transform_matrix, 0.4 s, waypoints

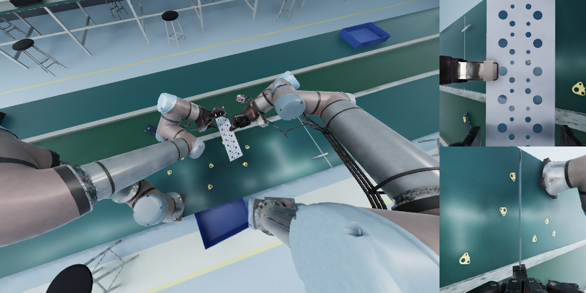R 394 -20 225, -23 65 -73, -25 68 69, 2. L 448 38 206, 24 -67 -71, -24 66 -71, 88. Camera 61 5 778, 38 5 -92, 6 -100 -3
right matrix: -0.940 -0.251 -0.230 0.394 -0.340 0.682 0.647 -0.020 -0.006 0.687 -0.727 0.225; gripper: 0.002
left matrix: -0.940 -0.243 0.241 0.448 -0.342 0.664 -0.665 0.038 0.002 -0.708 -0.707 0.206; gripper: 0.088

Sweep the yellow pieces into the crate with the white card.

right matrix: -0.940 -0.251 -0.230 0.394 -0.341 0.683 0.647 -0.020 -0.005 0.686 -0.727 0.225; gripper: 0.000
left matrix: -0.934 -0.255 0.250 0.455 -0.357 0.670 -0.651 0.047 -0.002 -0.697 -0.717 0.208
